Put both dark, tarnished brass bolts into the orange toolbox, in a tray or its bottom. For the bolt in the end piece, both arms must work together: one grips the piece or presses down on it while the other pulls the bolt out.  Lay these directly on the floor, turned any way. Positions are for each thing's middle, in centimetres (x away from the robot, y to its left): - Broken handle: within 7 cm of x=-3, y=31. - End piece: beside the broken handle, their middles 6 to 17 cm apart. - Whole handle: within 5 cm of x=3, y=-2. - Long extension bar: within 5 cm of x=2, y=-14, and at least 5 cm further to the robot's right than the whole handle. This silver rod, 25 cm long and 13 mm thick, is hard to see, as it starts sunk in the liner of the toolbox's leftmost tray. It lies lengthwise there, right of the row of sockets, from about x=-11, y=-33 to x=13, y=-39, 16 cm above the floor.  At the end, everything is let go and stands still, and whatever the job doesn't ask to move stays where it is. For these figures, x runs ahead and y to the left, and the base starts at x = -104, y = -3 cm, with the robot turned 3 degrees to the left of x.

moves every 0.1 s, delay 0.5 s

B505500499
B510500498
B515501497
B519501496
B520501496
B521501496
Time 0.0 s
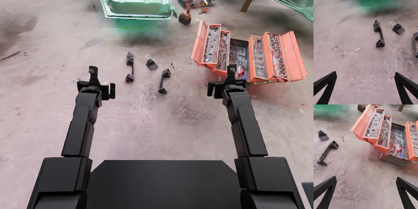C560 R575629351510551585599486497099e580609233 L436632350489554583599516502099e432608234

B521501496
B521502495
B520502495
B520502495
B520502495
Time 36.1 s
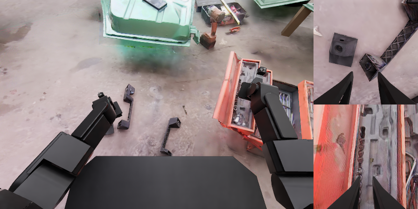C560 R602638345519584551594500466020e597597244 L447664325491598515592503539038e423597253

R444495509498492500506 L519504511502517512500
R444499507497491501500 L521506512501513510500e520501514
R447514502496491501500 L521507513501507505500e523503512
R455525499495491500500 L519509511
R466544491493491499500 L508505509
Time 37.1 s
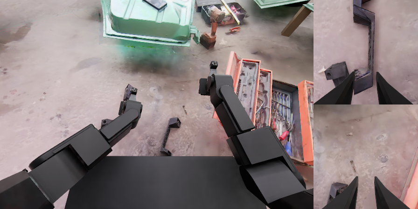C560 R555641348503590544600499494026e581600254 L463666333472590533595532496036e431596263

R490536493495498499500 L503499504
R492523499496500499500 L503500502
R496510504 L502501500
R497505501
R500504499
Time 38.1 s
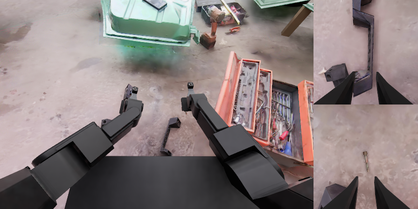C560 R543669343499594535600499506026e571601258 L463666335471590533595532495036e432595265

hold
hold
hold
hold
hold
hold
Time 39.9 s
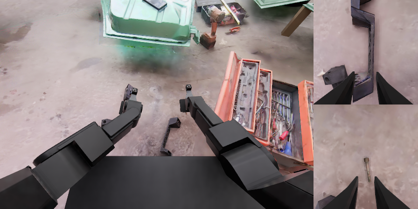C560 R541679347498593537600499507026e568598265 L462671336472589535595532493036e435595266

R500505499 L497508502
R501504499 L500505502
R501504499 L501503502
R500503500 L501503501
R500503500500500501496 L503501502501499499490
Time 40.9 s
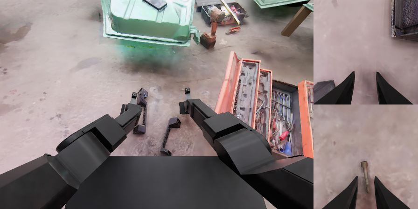C560 R542686348498593536600499508025e565594273 L458685340469589533594534494031e445594273

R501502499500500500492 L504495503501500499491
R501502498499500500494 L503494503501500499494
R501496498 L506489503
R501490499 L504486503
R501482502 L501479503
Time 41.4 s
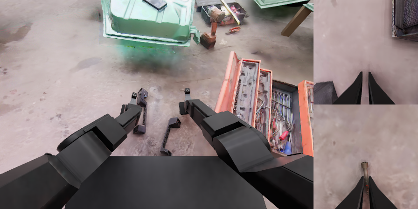C560 R542687348498593536600499507006e564594273 L458686339469590532594534495006e445594273

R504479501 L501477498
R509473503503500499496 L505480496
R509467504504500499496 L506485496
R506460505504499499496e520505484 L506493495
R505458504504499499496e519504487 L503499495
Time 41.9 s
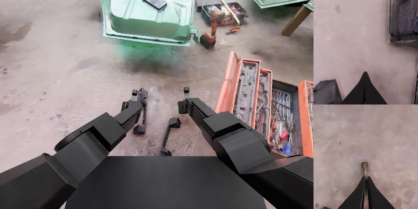C560 R539684347497594533600501507005e565595271 L459679342469590531594534496000e443593273

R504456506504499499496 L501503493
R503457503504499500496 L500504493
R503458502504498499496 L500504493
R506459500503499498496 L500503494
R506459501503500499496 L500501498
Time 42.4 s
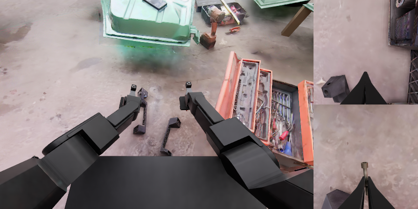C560 R541669347497594533600501506005e570599264 L460672343471590533594533496000e437593271

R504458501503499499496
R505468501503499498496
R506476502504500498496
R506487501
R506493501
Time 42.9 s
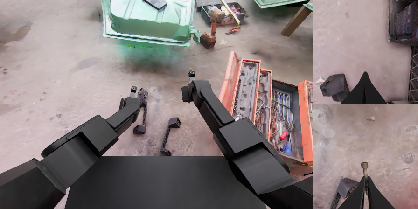C560 R540647347496594533600502506005e575599261 L460673341471590533594533495000e437594270

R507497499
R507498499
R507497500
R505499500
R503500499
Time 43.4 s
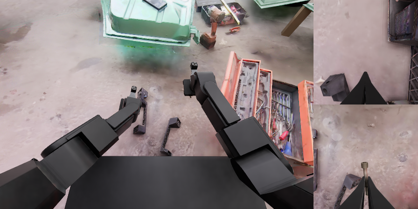C560 R540640348496594534600502506005e577598261 L460673341471590533594533495000e437594270

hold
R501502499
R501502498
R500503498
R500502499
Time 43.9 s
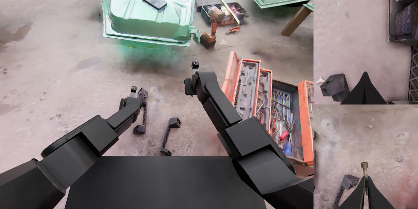C560 R541639348497593536600500506005e577598261 L460673341471590533594533495000e437594270

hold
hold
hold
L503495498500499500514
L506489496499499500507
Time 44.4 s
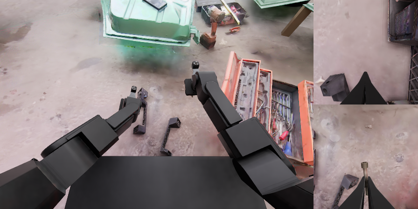C560 R541639348498593536600500506005e578598261 L460673341471590533594533495000e436594269

L517479490498499499517
L524472483496498499511
L540480476496498498523
L550491473496498497517
L555504471494499497510
L558507475495500497500
L538509490497500498500
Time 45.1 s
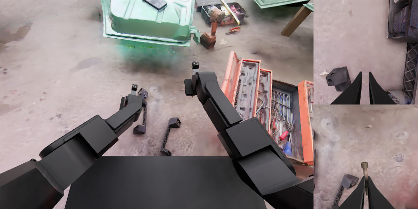C560 R542639348498593536600500506005e578598261 L464664337468591527594534498018e438594269

L517513502
L501512502497498502500
L495507501498498502500
L498501505
L499499504
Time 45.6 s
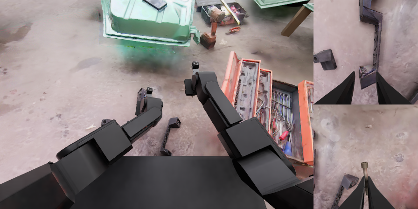C560 R542639348498593536600500506005e578598261 L488662328472593522596529498036e447597268

L499499504
L499499505
L500499504
L500500503
L501500502
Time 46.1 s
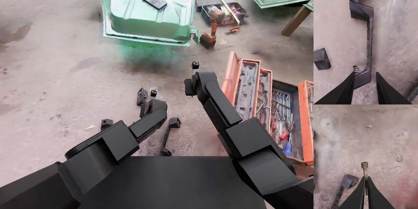C560 R542639348498593536600500506005e578598261 L486665327470593520595531498036e450597269

hold
hold
hold
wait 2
L499507501
L497514502
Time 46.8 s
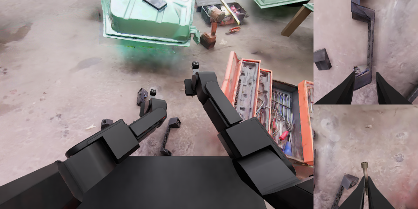C560 R542639348498593536600500506005e578598261 L486665328470593520595531499036e452597269

L493527503
L489537504
L487536501497499502500
L487531500497499503500
L489522500498499502500
L492515498498499502500
L494510499
L497508498
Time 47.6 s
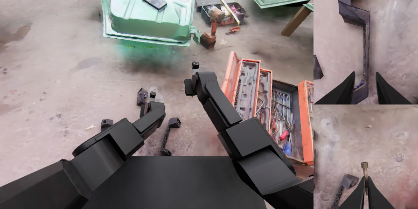C560 R542639348498593536600500506005e578598261 L485677331471593521595530498036e456596270

L498505500
L498503500
L498503500500500500490
L499503500500500500490
L499502500499500500483
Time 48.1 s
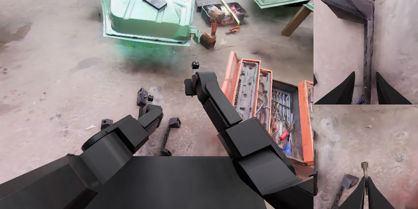C560 R542639348498593536600500506005e578598261 L482684331469593520595532499036e461594273

L500502501500500500489
L500500501500500500489
L499500499499500500494
L498498500500500500489
L498497500501500500490
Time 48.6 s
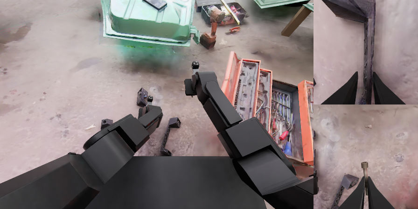C560 R542639348498593536600500506005e578598261 L482685331469593519595531498019e462594274

L500494499501501500492e489502499
L500489500501502500493e484502499
L496480503502504502493
L499475502503503500493
L504479500503503499493
